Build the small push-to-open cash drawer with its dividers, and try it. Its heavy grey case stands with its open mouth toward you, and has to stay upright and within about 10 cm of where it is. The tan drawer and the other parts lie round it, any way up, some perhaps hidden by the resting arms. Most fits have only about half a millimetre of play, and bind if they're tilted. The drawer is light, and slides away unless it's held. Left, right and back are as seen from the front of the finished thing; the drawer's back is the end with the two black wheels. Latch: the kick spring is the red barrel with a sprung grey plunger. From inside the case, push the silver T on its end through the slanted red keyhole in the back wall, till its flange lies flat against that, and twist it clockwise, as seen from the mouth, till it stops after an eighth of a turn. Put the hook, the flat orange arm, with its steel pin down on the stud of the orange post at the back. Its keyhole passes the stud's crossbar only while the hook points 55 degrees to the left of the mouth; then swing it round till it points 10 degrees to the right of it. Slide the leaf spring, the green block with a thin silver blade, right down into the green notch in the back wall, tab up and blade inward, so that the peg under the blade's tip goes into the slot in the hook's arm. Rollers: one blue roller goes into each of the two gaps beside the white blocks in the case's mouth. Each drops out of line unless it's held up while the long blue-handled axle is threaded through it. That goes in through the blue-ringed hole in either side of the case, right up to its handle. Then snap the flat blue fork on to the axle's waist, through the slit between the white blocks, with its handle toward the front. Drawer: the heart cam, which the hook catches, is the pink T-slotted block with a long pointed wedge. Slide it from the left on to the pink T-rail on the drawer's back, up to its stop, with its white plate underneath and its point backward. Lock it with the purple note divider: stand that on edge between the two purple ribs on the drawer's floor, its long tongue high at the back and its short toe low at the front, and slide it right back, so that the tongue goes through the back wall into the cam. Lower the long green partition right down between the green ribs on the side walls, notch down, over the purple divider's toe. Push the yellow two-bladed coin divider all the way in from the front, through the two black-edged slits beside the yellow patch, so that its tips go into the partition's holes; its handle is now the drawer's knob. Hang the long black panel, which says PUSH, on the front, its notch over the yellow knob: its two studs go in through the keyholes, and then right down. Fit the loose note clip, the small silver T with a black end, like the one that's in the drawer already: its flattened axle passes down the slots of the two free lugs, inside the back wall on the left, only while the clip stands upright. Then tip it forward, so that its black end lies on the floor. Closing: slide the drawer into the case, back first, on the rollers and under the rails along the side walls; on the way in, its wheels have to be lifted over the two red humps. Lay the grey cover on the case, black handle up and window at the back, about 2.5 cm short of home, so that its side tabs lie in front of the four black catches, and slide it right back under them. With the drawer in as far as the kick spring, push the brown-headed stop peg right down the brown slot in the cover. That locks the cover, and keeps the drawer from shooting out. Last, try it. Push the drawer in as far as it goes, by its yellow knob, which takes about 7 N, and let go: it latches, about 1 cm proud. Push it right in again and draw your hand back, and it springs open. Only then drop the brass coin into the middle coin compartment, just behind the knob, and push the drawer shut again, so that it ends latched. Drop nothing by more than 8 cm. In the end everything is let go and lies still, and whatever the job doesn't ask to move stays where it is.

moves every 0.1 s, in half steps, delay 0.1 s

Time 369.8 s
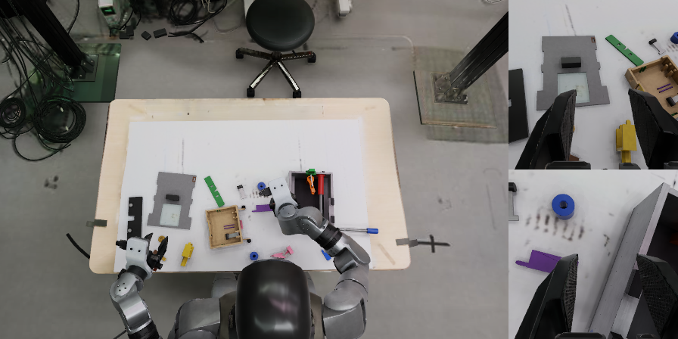C572 R521762317493582557594487531042e561719267 L440739285523554581597491479039e452718209

R461510520509508512500 L489500480494492510500
R463512516506506510500 L491504486494496506500
R461512516507506512500 L491508484494498504500
R465508514506504510500 L491506486494498504500
R467504514506502508500 L491508484494498504500
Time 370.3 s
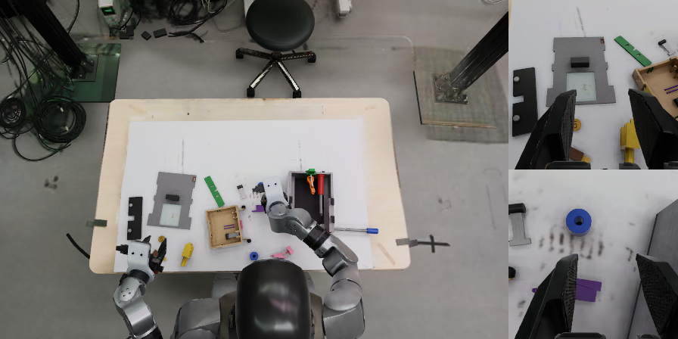C572 R516767320493580559597492522042e555721267 L440738284517554583598496483039e455718207

R469500512506500508500 L493508484492498502500
R468496510506500508500 L493508484492498502500
R468494510508500508500 L493508486492498502500
R468494510506498506500 L493508486494498504500
R470494509506498506500 L493508486494498504500
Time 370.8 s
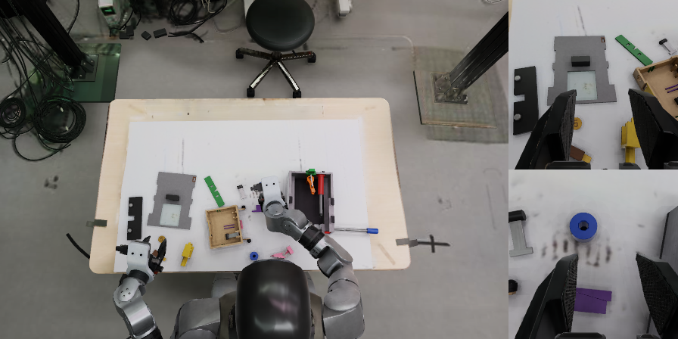C572 R514770322493580560598495518042e552722267 L439738284516555582598496483039e455718207

R470494507506498506500 L493508486494498502500
R472488507506498506500 L493508486494498502500
R474486505506496504500 L493508486494498502500
R476484505506494504500 L493508486494498502500
R474484505506494504500 L493508486494498502500
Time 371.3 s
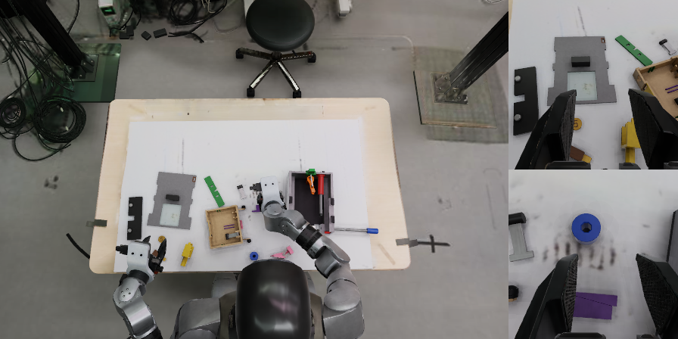C572 R513771322493579560599496517042e551722267 L439738284516554582598496483039e455718207

R474484505506494504500 L493508486494498502500
R476484505506496504500 L493508486494498502500
R476482505506496504500 L493508486494498502500
R476482505506496504500 L494506490
R474484503506494504500 L496502494
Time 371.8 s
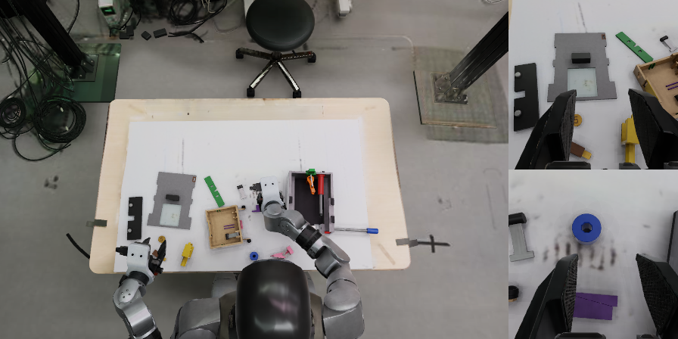C572 R513771322493579560599496517042e551722267 L439739283516556582599496484039e455717206

R474484503506494504500 L498502496
R474484503506494504500 L498500496
R474484503504494504500
R474484503504494506500
R474484503504494506500
R474482503504496506500
R474484503504496504500
R476484505506496504500
R474484505506494504500
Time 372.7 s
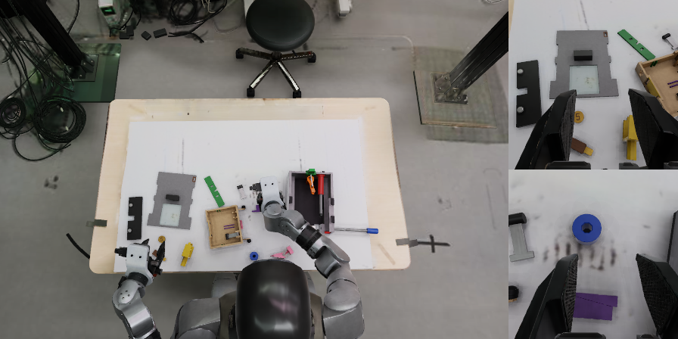C572 R513771322493579560598496517042e550722267 L438739282515556581599496484039e455717206

R476484503504494504500
R476484503504494504500
R469494516506492506500
R461502524506490508500
R467502524508492504500
R469502520508492504500
R467500520506492504500
R467498520506492504500
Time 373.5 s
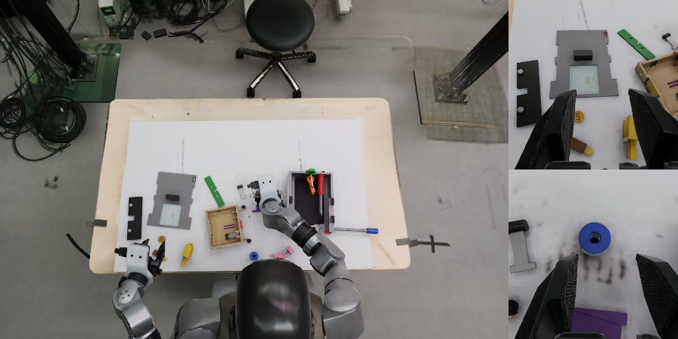C572 R511775325491579561598497519042e547721268 L438739282515556581599496484039e455717206

R473496515506494504500
R475496513506494504500
R473496515506492502500
R473492513506492502500
R475494513506494502500
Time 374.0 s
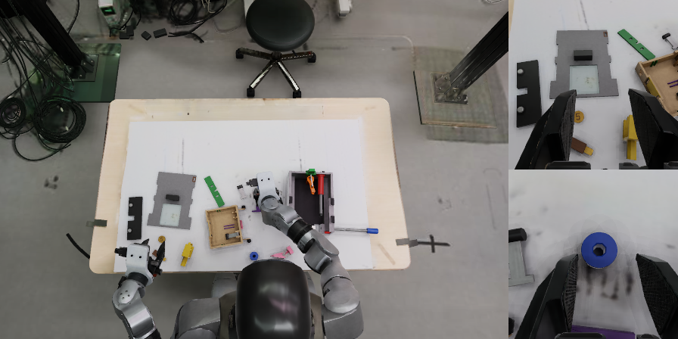C572 R510777328490579561598498520042e543720270 L438739282515556581599496484039e455717206

R473492513506494504500
R475490511508494502500
R476488509508494502500
R472484507506492502500
R472484503506492502500
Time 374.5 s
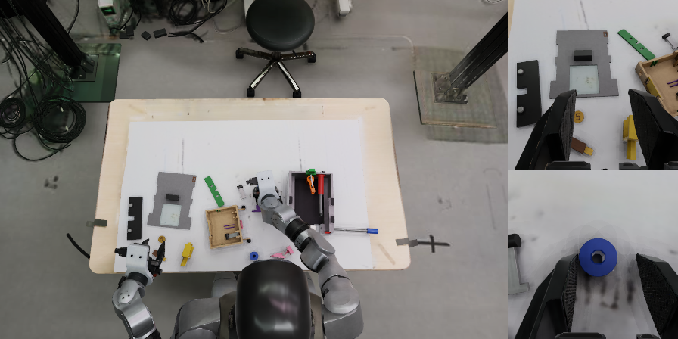C572 R510779329490579561598498519042e541719271 L438739282515556581599496484039e455717206

R472482505506492502500
R470482503506492504500
R474486503504492502500
R474486503504492502500
R476486503504494502500
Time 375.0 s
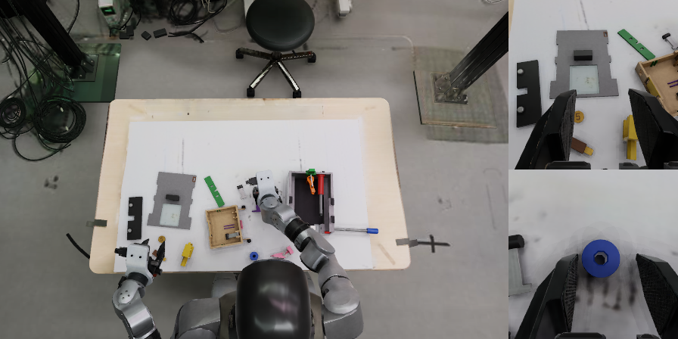C572 R509778329489578561598498519042e541719271 L438739282515556581599496484039e455717206

R474484503506494502500
R474484505506494502500
R472484503506492504500
R472484503506492504500
R472484503506492504500
R474486503506494502500
R474486503506494502500
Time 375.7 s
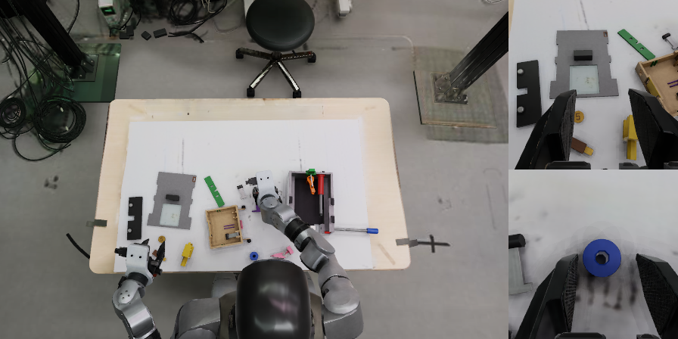C572 R509778329489578561598498520042e541719271 L438739282515556581599496484039e455717206

R478486503506494502500
R476486503504492502500
R474486503504492502500
R474486503504494502500
R476486503506494502500
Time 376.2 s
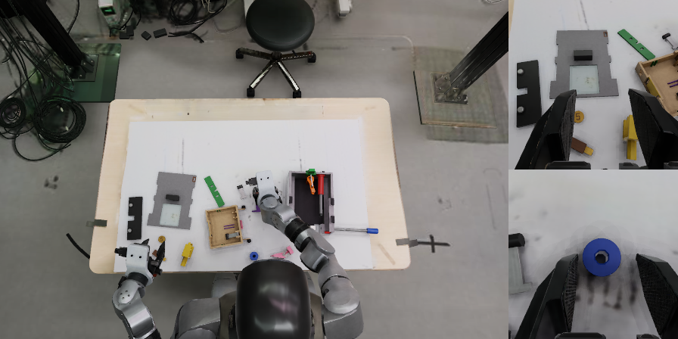C572 R509778329489578561598498520042e541719271 L438739282515556581599496484039e455717206

R474484505506494502500
R472482505506492504500
R474484505506492502500
R470484503506492504500
R476484503506494502500
R474484503506494502500
R476486503504492502500
R480490503504492500500
R478490503504492500500
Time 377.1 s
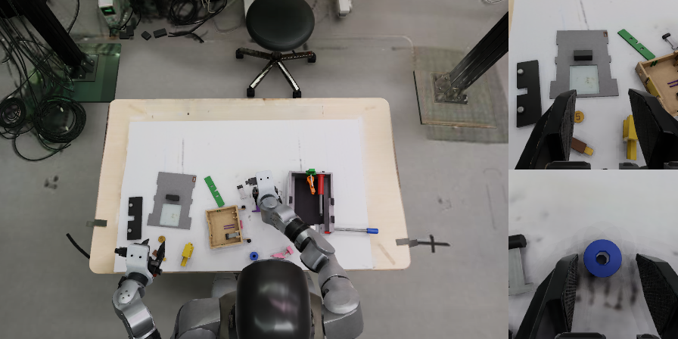C572 R509778329489578561598498520042e541719271 L438739282515556581599496484039e455717206

R480488505504494500500
R476484505506492502500
R474482505506492502500
R472482505506492502500
R474486503504494502500
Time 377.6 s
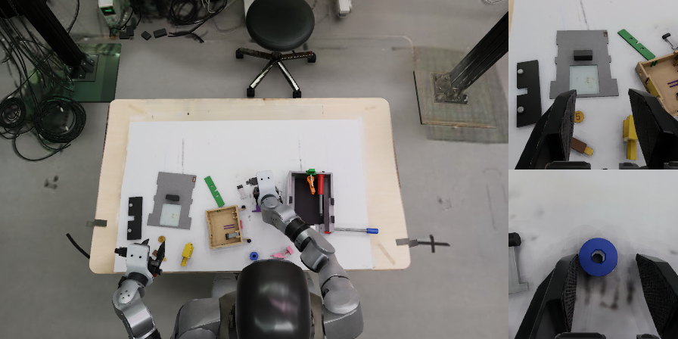C572 R510779329490579561598498520042e541719271 L438739282515556581599496484039e455717206

R474486503504492502500
R476486505504494502500
R472484505506492502500
R474484505506494502500
R472482505506492502500
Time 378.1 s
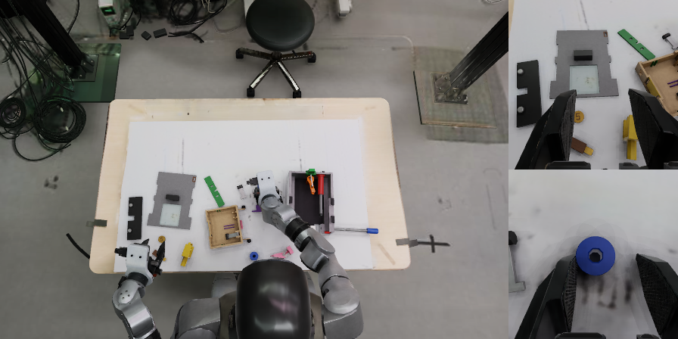C572 R510779329490579561598497520042e541719271 L438739282515556581599496484039e455717206

R472482505506492502500
R472484503506492502500
R472484505506492502460
R472482505506492504460
R472484503506492502472
R470482503506492504475
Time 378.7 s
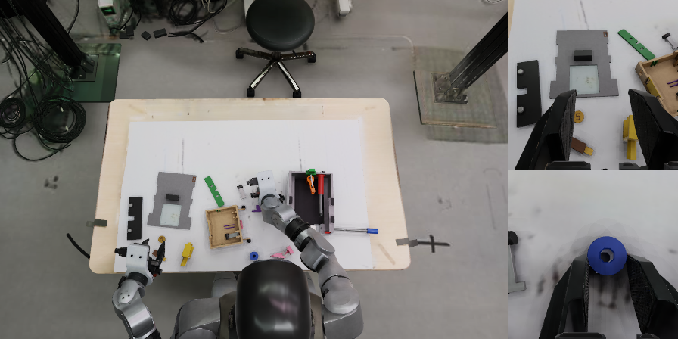C572 R510779329490579561598497520025e541719271 L438739282515556581599496484039e455717206

R476486503504494502475
R472486503504492504475
R476486503504494502490
R474486503504494502490
R476484503506494502490
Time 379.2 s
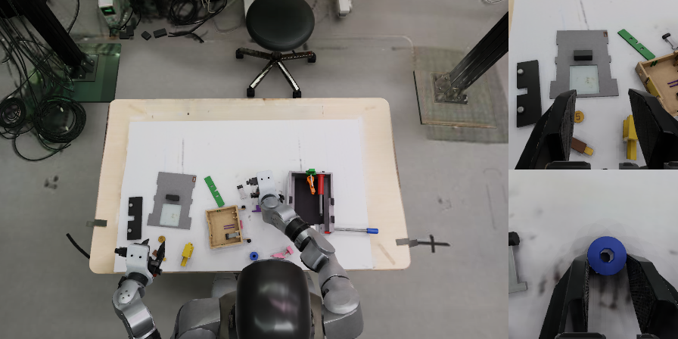C572 R510779329490579561598497520025e541719271 L438739282515556581599496484039e455717206

R474484503506494502490
R472484503506492504490
R476486503504494502490
R472486503504492504490
R476486503504494502490
R474486503504494502490
R476486505504494502490
R474486505504494502490
R472484505506494504490
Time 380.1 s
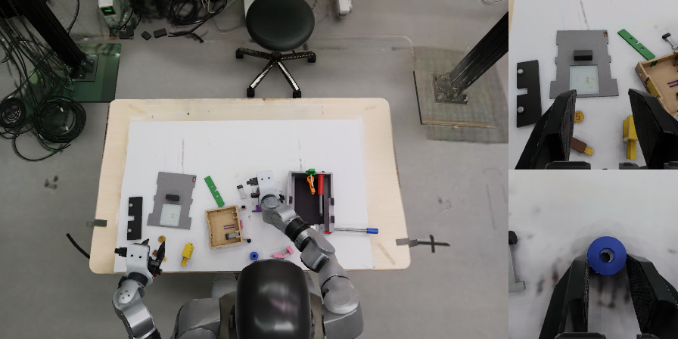C572 R510779329490579561598497520025e541719271 L438739282515556581599496484039e455717206

R472484503506494504490
R472484503506492504490
R472484503504492504490
R474486503504492504490
R474486503504494502490
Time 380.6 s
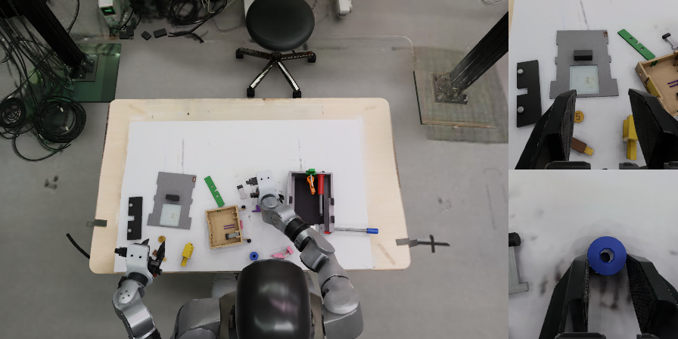C572 R510779329490579561598497520025e541719271 L438739282515556581599496484039e455717206

R474484503506494502490
R478486505506494502490
R472484503506492504490
R474486503504494504490
R474486503504494502490
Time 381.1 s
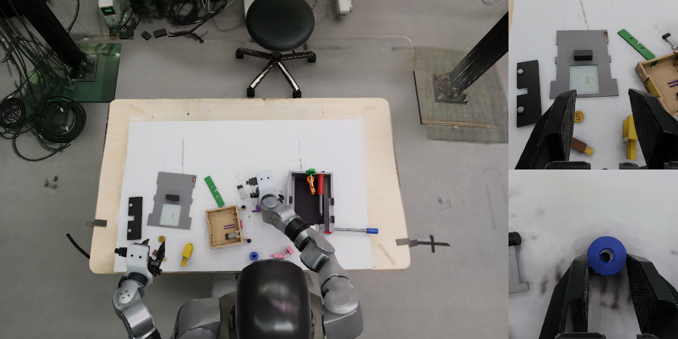C572 R510779329490579561598497520025e542719271 L438739282515556581599496484039e455717206

R482476501 L517512523506508500508
R492464500502498502490 L532522547514516499508
R490456500 L543528560518520499505
R472446491497492516490 L553530558516524499500
R463438486495488524490 L559528555516526501500
R453432482495484530490 L563528551514526501500
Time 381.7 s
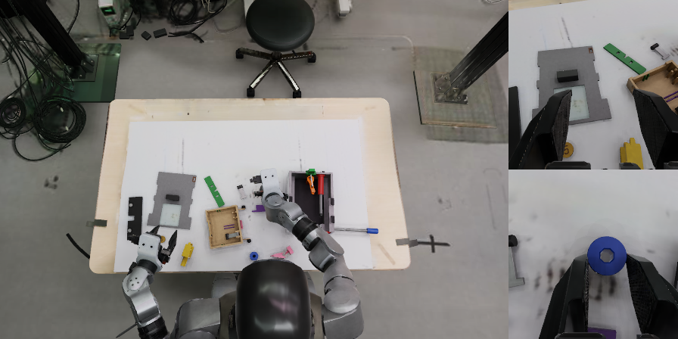C572 R513773329489580560598499520025e547719271 L446743292526548584596498472046e455721211

R451436482495482530490 L568522547514526503500
R451442482496482532490 L576520544514528505500
R455446482495484530490 L576516540514528505500
R457450480496484532490 L582514536516530505500
R455450480496484534490 L584512532516530503500
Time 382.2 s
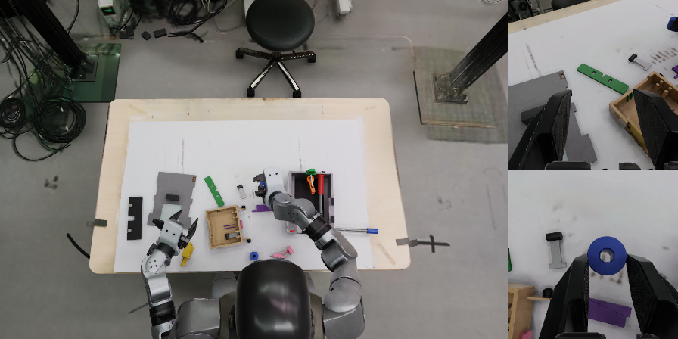C572 R509764325470579553595518527025e555719270 L460748301540541582589505454046e456726219

R459454482496484532490 L579508528514530503500
R457456482496484534490 L583506522514530505500
R459458480494484534490 L589506518516532505500
R461462482495486530490 L581502514516530505500
R463464484495486530490 L579502510514528505500
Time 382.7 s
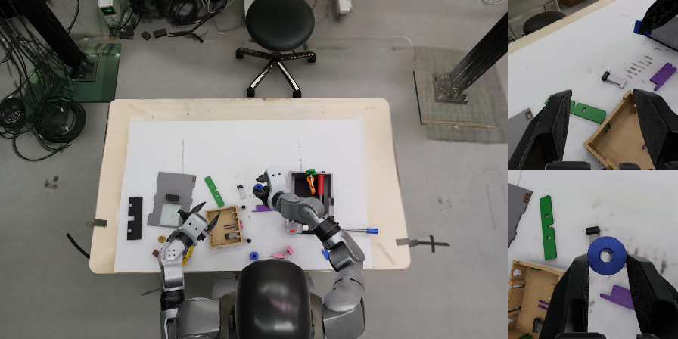C572 R504758321450574545586539532025e559718269 L476750306555535576577514438046e457728224

R465468486497486528490 L572500507514526505500
R467470486497488526490 L568498507512524503500
R471476487497490522490 L560496505512522503500
R478480493499492516490 L542494504508516502500
R475480489497490522490 L526492503506510500500
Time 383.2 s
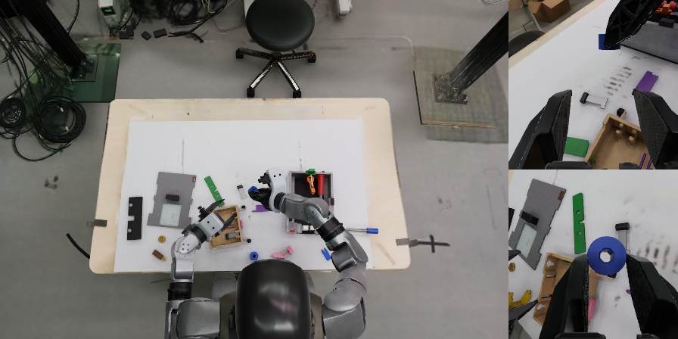C572 R501755318436566538577553536025e560718269 L488751307565533569565523428046e458730229

R471480485497488528490 L518492503504504498500
R469480483495488528490 L516490503
R473484489497490524490 L514490503
R476490491499490520490 L514490503504504498500
R476492491501490518490 L512490503
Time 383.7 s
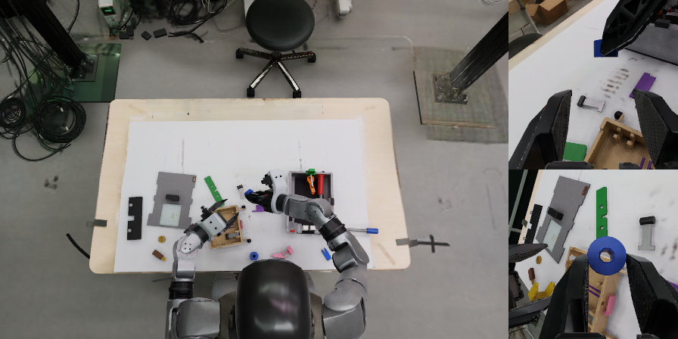C572 R498754315424557531565566537025e561718268 L489751307565533568564523427046e459730229

R476492491501492518490 L514490501
R473492489499490520490 L512490501
R476490491501492516490 L512490503
R480490493502494510490 L514490503
R480484497504496506490 L514490503
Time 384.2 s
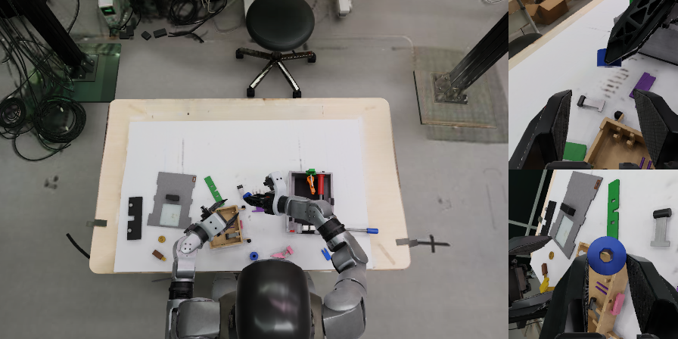C572 R497755314418550527557573537025e560719268 L489751307565533568564523427046e459730229

R482486497502496504490 L512490503
R480486497502496504490 L512490503
R480484497502496506490 L514490503
R480484497504496506490 L514490503
R482484497504496506490 L512490503
R482484497504496506490 L514490503
R482484497504496506490 L512490503
R482484499504496506490 L512490503
R482484499504496504490 L512490503
